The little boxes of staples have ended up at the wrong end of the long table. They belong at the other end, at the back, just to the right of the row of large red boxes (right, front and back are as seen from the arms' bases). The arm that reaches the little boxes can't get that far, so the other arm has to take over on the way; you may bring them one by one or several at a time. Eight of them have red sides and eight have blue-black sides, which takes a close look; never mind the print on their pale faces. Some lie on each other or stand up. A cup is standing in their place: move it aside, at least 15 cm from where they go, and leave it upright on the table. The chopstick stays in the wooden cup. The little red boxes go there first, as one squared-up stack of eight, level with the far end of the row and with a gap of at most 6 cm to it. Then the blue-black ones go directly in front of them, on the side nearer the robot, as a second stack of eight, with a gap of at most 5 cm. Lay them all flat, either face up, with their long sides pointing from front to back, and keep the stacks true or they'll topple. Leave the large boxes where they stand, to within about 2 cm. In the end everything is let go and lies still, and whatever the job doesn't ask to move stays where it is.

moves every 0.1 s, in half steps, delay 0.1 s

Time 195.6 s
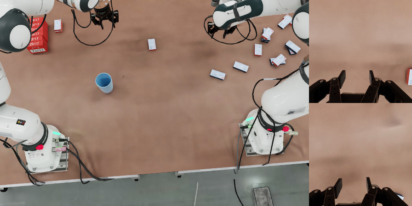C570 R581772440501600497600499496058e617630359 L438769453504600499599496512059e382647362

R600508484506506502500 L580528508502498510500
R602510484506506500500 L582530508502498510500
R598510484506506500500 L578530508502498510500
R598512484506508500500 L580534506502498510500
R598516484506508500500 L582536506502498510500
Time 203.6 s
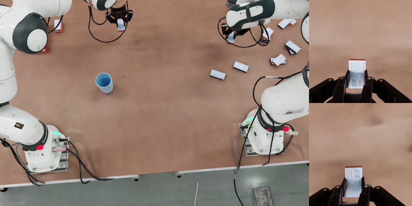C570 R593770438497600501600503495035e620627352 L451770458497600502599503514035e390654367

R424496502498498494490 L412488484494504492490
R422500504498498494490 L408490486496504492490
R418502506498498492490 L404490486496504494490
R424502506498498492490 L410490486496502494490
R418502506498498492490 L408488486496502494490
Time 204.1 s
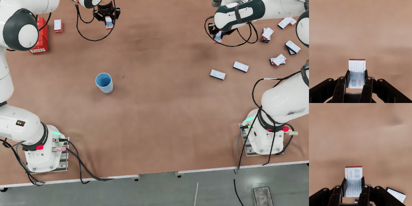C570 R576769438497600500600503497035e617628355 L435770461497600502599503514035e384651366

R416504506500496492490 L408488486496502494490
R422504506500496492490 L412488486496504494490
R420508506500498492490 L410490486496504492490
R418510508500498492490 L410490488496504492490
R424510508500498492490 L414490486498502492490
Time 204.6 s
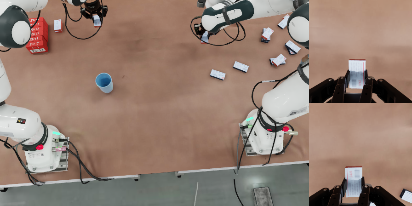C570 R559770438497600500600503501035e612631360 L418770465497600501599503514035e378649366

R420514508500498492490 L412492488498502494490
R416516510500498492490 L412492488498502494490
R422518510500498492490 L418492486496504492490
R418520510500496492490 L416494488496504492490
R416524510500496492490 L414496488498504492490
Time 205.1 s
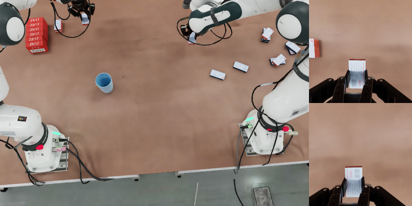C570 R545773439497600500600503503035e607635366 L404770468497600501599503514035e373648366

R422524510502498492490 L418498488498502492490
R418526512502498492490 L418502488498502492490
R418528512502498494490 L418506490498502492490
R422526512502498494490 L424508490498502492490
R420528514502498492490 L424516494498502492490
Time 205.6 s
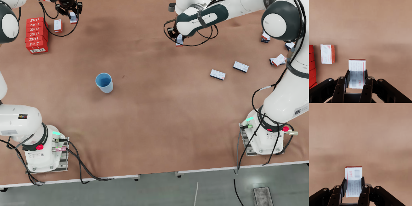C570 R527778439497600499600503507035e599643374 L386771471497600500599503514035e368648367

R418528514502498492490 L422522496498504492490
R422526514504498492490 L428526497498504492490
R418528516504498492490 L426530502498502492490
R416530516504498492490 L426532506500502492490
R422528518504498492490 L432530509500502492490
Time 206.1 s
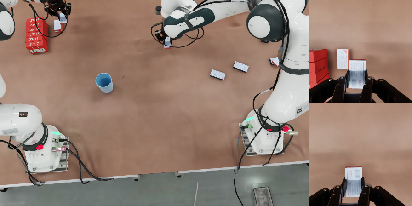C570 R512784439497600498599503510035e591651379 L370775472496600500599504514035e363650368

R428528517506498492490 L440528509500502490490
R438526519506500492490 L454526509498502490490
R448522519506500492490 L464524507500504492490
R456516519506500492490 L472520507500504492490
R470508517506502492490 L484514504500504492490
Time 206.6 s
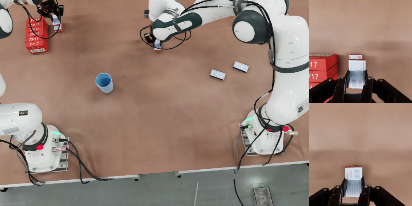C570 R499790440497600497599504513035e584661383 L359780474497600500599503514035e359653371

R484506516506502492490 L490516500500502492490
R494504514506502492490 L494516500500502492490
R498502512508504492490 L496520498500502492490
R500502512508504492490 L496520496500502492490
R500502510508502492490 L496520496500502492490
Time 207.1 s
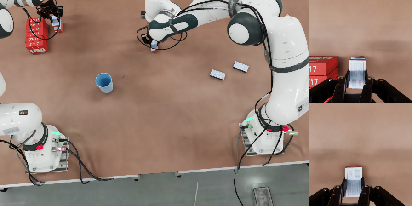C570 R495792441497600497599503514035e581665384 L357783475497600500599503514035e358655373

R498502510506502494490 L496520496500502492490
R498502510506502494490 L496516498500502492490
R498500510506502494490 L496510498500502492490
R500498510508502494490 L496504498500502492490
R500494510508502494490 L498500496500502492490
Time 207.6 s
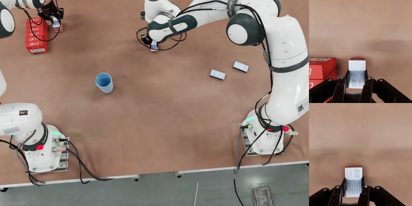C570 R495794441497600497599503514035e581666384 L357786475497600500599503514035e358657374

R500494510508502494490 L498500496500502494490
R500494510508502494490 L498500496500502494490
R500494506506502494490 L498500496
R500496504 L500500496
L502500496
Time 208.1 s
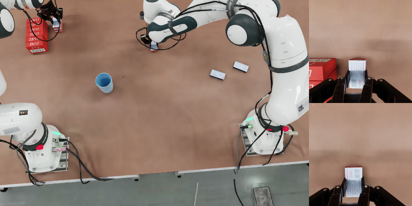C570 R495793442499600500599501513035e580666384 L356787475500600500599500513035e358657374

L502500496
L504500496
L502500496
L502500496
L502500496
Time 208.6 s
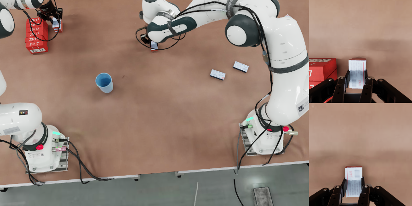C570 R495793442501600500599499513035e580666383 L356787475500600500599500513035e358657374

L502500496
L502500496
L502498496
L502498496
L502498498
L502496498
L502496498
L502496498
L502496498
L502496498
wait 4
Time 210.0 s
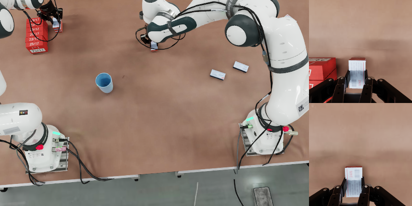C570 R495793442501600500599499513035e580666384 L357786475500600500599500513035e358657374

R500504498 L500504498
R500508498 L500508498
R500508498 L500508498
R500506498 L500506500
R500504500500500502524 L500504502500500500516
R500502500500500502524 L500502504500500500516
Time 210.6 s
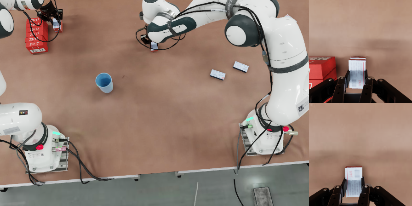C570 R495794442501600500599499513035e579666384 L357787474501600500599500513035e358656374

R498502500500500502524 L498502504500500500516
R498502500500500502515 L498502504500500500510
L498502504
L498502504
L498502504
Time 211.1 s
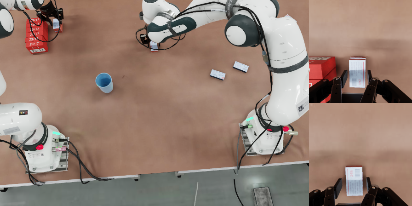C570 R495794442501600500599499513058e579667384 L357787474501600500599500513051e358656374

L498502504
L500502504
L500502504
L500502504
L500502504
R506474498 L500464504
R508448500 L500426504
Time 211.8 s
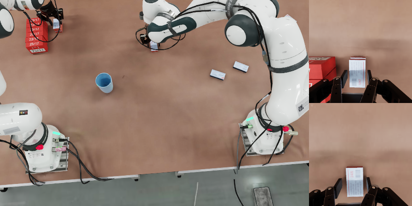C570 R495794442500600500599500513058e580666384 L357787474501600500599500513050e358656373

R530428501500504500500 L508414498
R554412501500508498500 L518414488
R578408496498510496500 L528424481
R570430487496510496500 L524452480
R576438480494512496500 L537470473496500502508
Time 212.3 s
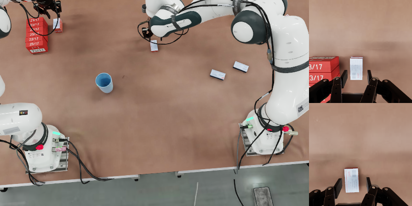C570 R497785446499600502599501511058e583661383 L358775476501600501599499513050e359652370

R582444476494514498500 L549478469496498502508
R588442478494516498500 L561480463496498502508
R600444480494516498500 L573480458
R606448482496516498500 L579480454496496502500
R602454482496516500500 L575482452496496502500
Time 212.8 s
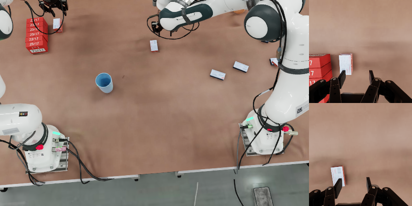C570 R512776447500600501600500503058e592651379 L369771475501600501599499510058e362649368

R602462484496516500500 L575486452496494502500
R604470486498516502500 L575488452496494502500
R598474488498514502500 L571490455498494504500
R602478490498514502500 L573492456498496504500
R604480490498514502500 L575492456498496504500
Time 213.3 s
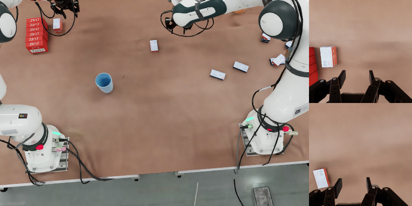C570 R529772448501600501600499493058e600643375 L386770471502600500599498510058e367647366

R600482492498514504500 L569492461498496504500
R602482492498514504500 L569492461500496504500
R602482492498514504500 L569494463500496504500
R598482492500514502500 L565494463500496506500
R598482492500514502500 L569494465500496506500
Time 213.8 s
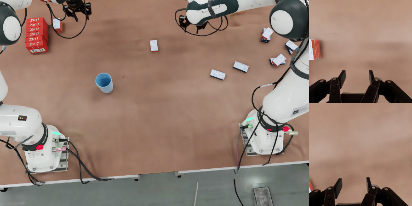C570 R545771449501600500599499486058e606639372 L400769467502600500599498510058e372647365

R600482492500514504500 L569494465500496506500
R594482492498514504500 L565494467500496506500
R598482494498514504500 L565494467500496506500
R598482496500514504500 L565496469500496508500
R594482494500514504500 L561496471502496508500
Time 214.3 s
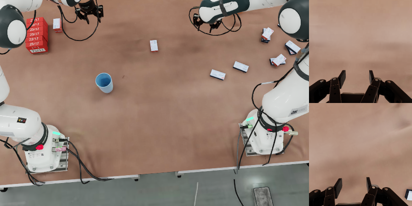C570 R564771451502600500597498477058e611635368 L418769462503600499599497511058e377647364

R594482494500514504500 L565498473502496508500
R596482494500514504500 L568500477502496508500
R592480494500514504500 L564502481502498508500
R594482494500514506500 L566506485502498508500
R594482494500514506500 L568512489502498508500
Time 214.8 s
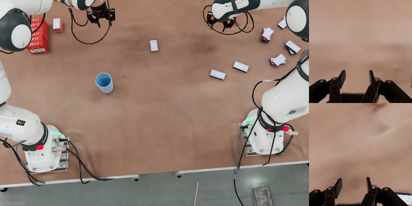C570 R582771453502600499595498469058e616633366 L433769456504600499599496511058e382647362

R590482494500514506500 L564514493502498510500
R592482496502514504500 L568520493502498510500
R592482496502516504500 L570522493502498510500
R586484494502514504500 L566522495502496508500
R588486494500514506500 L568524495502496508500
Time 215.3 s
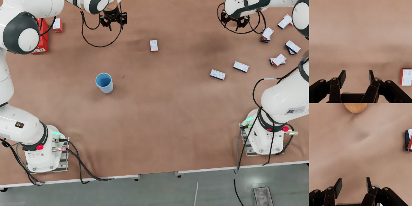C570 R599771454502600499592497461058e620632365 L448771452504600499599496511058e388649363

R590488496500514506500 L568526495502498510500
R588490496502514506500 L564526497502498510500
R588492498502516506500 L568530495502498510500
R588496498502516506500 L570532497502496508500
R584498498502514504500 L566532497502496508500
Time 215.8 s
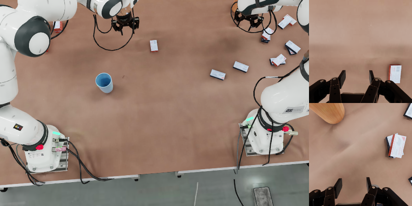C570 R616772456502600499589498454058e624632365 L463775448504600499599496511058e394654365

R584506500502514504500 L566534497502496508500
R586512502502514504500 L568534497502498510500
R580518502500514506500 L566532499504498510500
R582524504500514506500 L570532499504498510500
R584528508500516506500 L570532501504496508500
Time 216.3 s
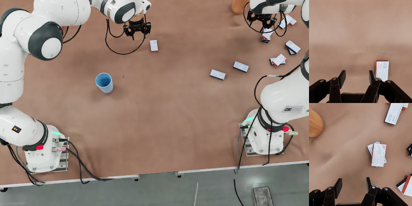C570 R633774456502600499585498447058e628632366 L477781444503600498599497511058e402661366

R580528512502514504500 L564532501504496508500
R556520515502510504500 L540524507504496508500
R546516517500510504500 L530522511504496508500
R538514519500508504500 L522520514504496508500
R538512519502508504500 L520518514504496510500
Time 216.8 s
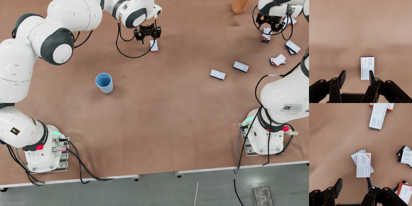C570 R645779455502600499581498441058e631634370 L489785441504600498599496511058e408669367

R538512519502508504500 L518516510504496510500
R536510515502506504500 L516516510506496510500
R530508515500506504500 L512514512506496508500
R526506515500506504500 L506512512506496508500
R520508516 L500514514506496508500
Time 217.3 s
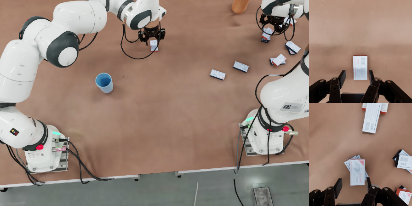C570 R651782456502600499579498438058e632636372 L494788440504600497599497511058e411673367

R516510514 L496516514506496510500
R514512514 L496518514506496510500
R512508514 L494514516506496510500
R512504514 L492510516506496508500
R510500514 L490506516506496508500
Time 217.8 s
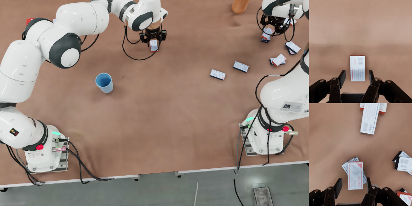C570 R652784456501600499578498438058e633637374 L496790440504600497599497511058e412675368

R510496512 L488504516506496508500
R508496512 L488504516506496508500
R508496512 L488504516506496508500
R508496510 L490504512504496508500
R504498506 L494502508502498506500
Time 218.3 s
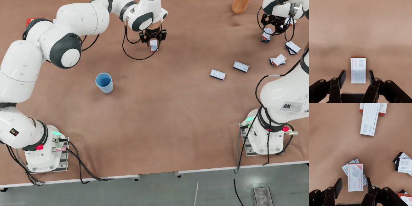C570 R653784457500600499578499437058e633637375 L495790441502600499599498512058e412676368

L498502504
R496502500
R494500498
R496500498
hold
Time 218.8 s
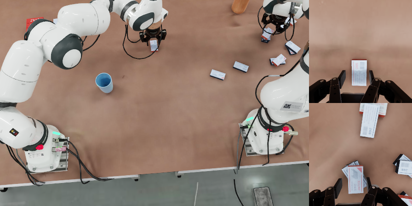C570 R654784458500600500578500437058e633638375 L495791442500600500599500512058e413677368

hold
hold
hold
hold
hold
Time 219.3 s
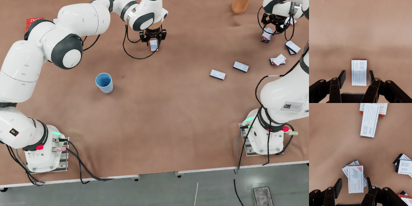C570 R654784458500600499578500437058e633638376 L495791442500600500599500512058e413677368

R500508498 L502508496
R502516498 L506518494
R502522498 L506524494
R502526498 L506530496
R504520502 L506522502
R504514506 L506514506
R504508508 L506508508
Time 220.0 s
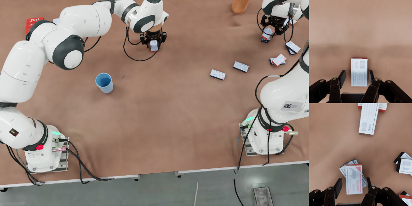C570 R653787457500600498577499437058e633639377 L495794440499600499599502512058e414679368

R504504508 L506504508
R504504508 L506502508
R502504506 L506502506
R502504502 L506504506
L504504504
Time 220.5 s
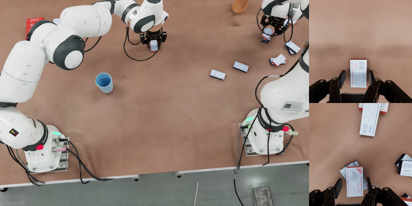C570 R654787458500600499578499437058e633639377 L495794441499600499599501512058e414679368

L502504502
R500500498502500500460 L502502502500500498460
R500498498502500500460 L500500500500500500460
R494478496500500500460 L496478500500500500460
R490456494500498500462 L492458502500500500460
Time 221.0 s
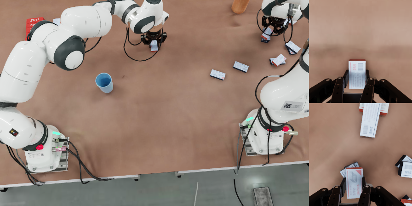C570 R654788458500600500578500437036e633639377 L496795441500600500599500512038e414679368

R456426487500492500466 L460430507500500500466
R424398480498486500466 L428406511498500500466
R401398472498482500466 L404402508496502502466
R397412464498482498490 L388406500494504502490
R411434456498486496490 L392420488492506502490
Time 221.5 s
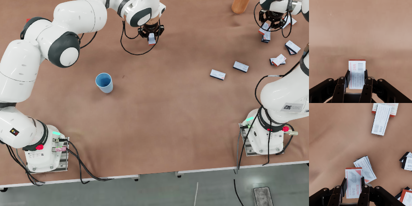C570 R644778460498600501581502442035e631635372 L491784448501600503599499514035e410673368

R417454454498488494490 L396436480492506502490
R417466454496488494490 L399446474492506500490
R423472458496490494490 L409456472490506500490
R421476460498490494490 L407462476492506498490
R419478460498488494490 L408466478492506496490
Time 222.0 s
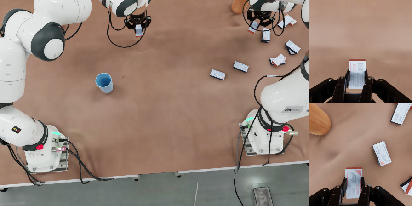C570 R627772457497600501587503450035e627631365 L474774452498600503599501514035e401662367

R427480459498490492490 L414472478492506496490
R423480462498490492490 L412476480492506494490
R421482462498490492490 L410478480492504494490
R427482463500490492490 L418482480492504494490
R425484462500490492490 L414484480492504492490
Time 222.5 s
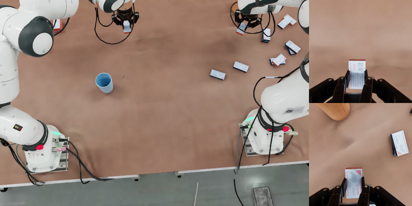C570 R610771454497600500591503458035e623631363 L458770455497600503599503514035e394656366

R423484462500488492490 L412486482494504492490
R429484463500490492490 L418488480494504492490
R427484465500490492490 L416490480494504492490
R425482468500490492490 L414490482494504492490
R431482469500490492490 L420490480494504492490
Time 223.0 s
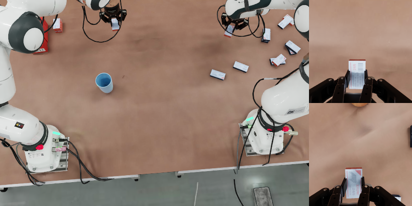C570 R594771450497600499594503465035e620630362 L443770459497600502599503514035e388652365

R427484471502490492490 L418488482494504492490
R425484476502488492490 L416488482494504492490
R430484481502490492490 L422488482494504492490
R426486484502490492490 L420488482496504492490
R422492486502490492490 L418490484496504492490
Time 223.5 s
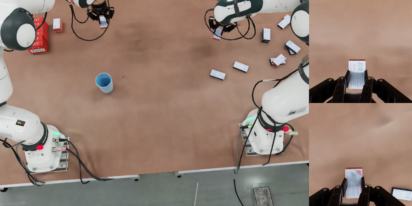C570 R578771445497600500596503473035e616631361 L427770462497600502599503514035e382649365

R428496487500490492490 L426490482496504492490
R422504488500490492490 L424490482496504492490
R420510490500488492490 L422490484496504492490
R426514492500490492490 L428490481496504492490
R422518492500490492490 L424490484496504492490
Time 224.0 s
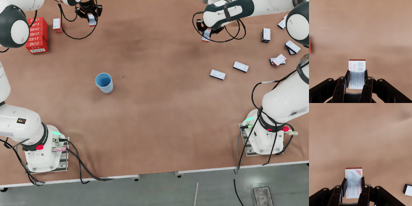C570 R562770442497600500598503482035e612632362 L412770466496600502599503514035e377648365

R418520492500490492490 L422490486496504492490
R424518494500490492490 L428490483496504492490
R420522494500490492490 L428490485496504490490
R418524494500490492490 L426492486496504490490
R424524496502490492490 L432492483496504490490
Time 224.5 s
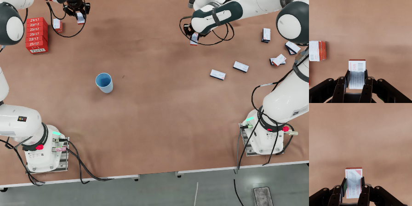C570 R547774439497600499599503490035e607635366 L396770469496600501599504514035e372648366

R420528494502490492490 L430494485498504490490
R418530494502488492490 L428498489498504490490
R424528494502490492490 L436498489498504490490
R420528494502490492490 L432504489498504492490
R418530494502490492490 L432510493498504490490
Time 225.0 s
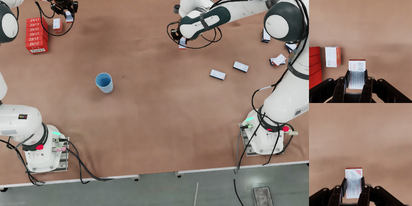C570 R532780436497600499600503498035e600641372 L380770472496600501599504514035e367648366

R424528496502490492490 L440514495498504490490
R420528496502490492490 L438522499498504490490
R416530496504490492490 L436528503498504490490
R422528498504490492490 L442528505498504490490
R426528496504490492490 L452528507498504490490
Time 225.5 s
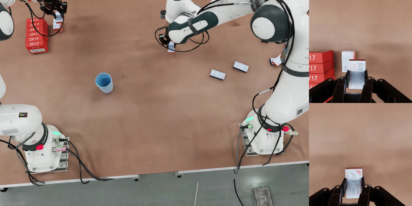C570 R517785434497600498600503507035e593647376 L365773473496600501599504514035e363649368

R436526497504492492490 L466526509498502490490
R446524501504494494490 L478524506498502490490
R456520503504496494490 L488520504498504490490
R470512505504498492490 L496514502500504490490
R482510504504500492490 L500516500500504490490
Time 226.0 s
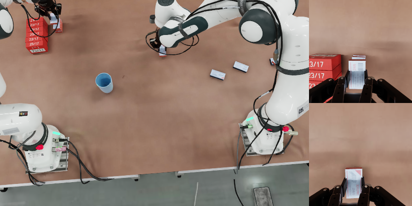C570 R506790432497600498599504512035e587654378 L357777475495600500599505514035e360652370

R488506504504500492490 L504518498500504490490
R494506504506502492490 L506520496500504490490
R496506504506502492490 L506522496500504490490
R496506502506502492490 L506522496498504490490
R494506504506502494490 L504520494498502490490
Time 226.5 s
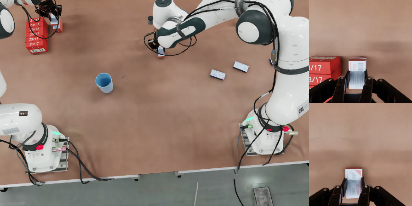C570 R504792432497600497599503513035e585656380 L356781475496600500599504514035e360654372

R494506504506502494490 L504516496498502490490
R494504506506502494490 L506510496500502490490
R494502506506502494490 L506504496500502490490
R494500506506502494490 L508500496500504490490
R496498506506502494490 L508500494500504490490
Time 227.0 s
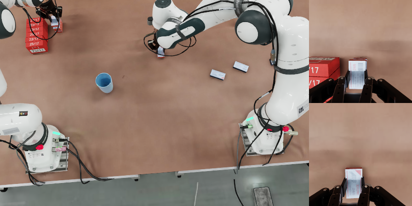C570 R504793432497600497599503513035e585657380 L356783476496600500599504514035e359655373

R496498506506502494490 L508500494500502490490
R496498502504502494490 L506500494500502492490
L504500494500502494490
L506500494
R504500504 L506500494
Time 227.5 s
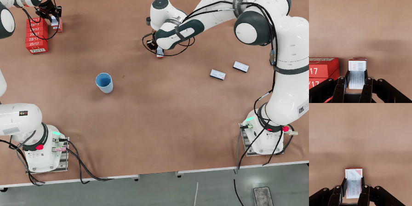C570 R503793432500600499599501512035e584657380 L356783476499600500599501513035e359656373

R504500504 L506500494
R504500502 L506500494
L502500494
L500500494
L498498496
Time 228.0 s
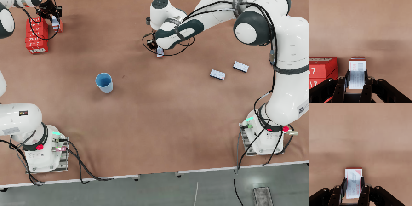C570 R503793433500600499599500512035e584657380 L357784475500600500599500512035e359655373

L498496496
L500496498
L500494498
L502494498
L500496498
L500496498
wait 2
